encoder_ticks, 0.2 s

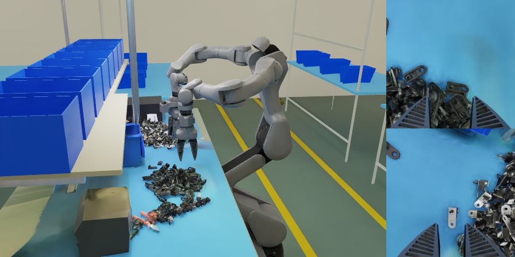R joints 22 -47 -106 -105 149 -53 -63, 461 -152 99, 12 -4 -99, 44 -89 9, 38. L joints -9 57 93 -129 -11 69 -68, 400 164 91, -3 -5 -100, -100 3 3, 61. Camera 548 1782 841, -10 -93 -34, -99 11 0
2301,1518,844,853,3740,1445,1328,38,1950,2701,3104,579,1922,2836,1278,61

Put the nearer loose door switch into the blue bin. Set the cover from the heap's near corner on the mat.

2346,1559,764,818,3717,1545,1327,35,1907,2668,3180,558,1929,2828,1305,57
